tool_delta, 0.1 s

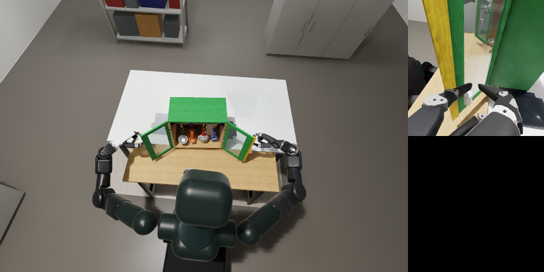R 295 1047 556, -92 38 -6, -9 -8 99, 8, tips 20 77 203, 16 109 200, 3 69 135, -20 76 137, -43 84 138. L -321 1052 555, 96 27 -5, 8 -10 99, 12, tips 7 94 183, 9 129 179, 20 97 133, 42 104 129, 65 111 125. Camera 1277, 2 87 49, 100 -2 0

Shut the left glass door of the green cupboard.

R500500500500500500498t500499500i500500500l500500500 L497497511501499500497t500500500i500500500l500500500
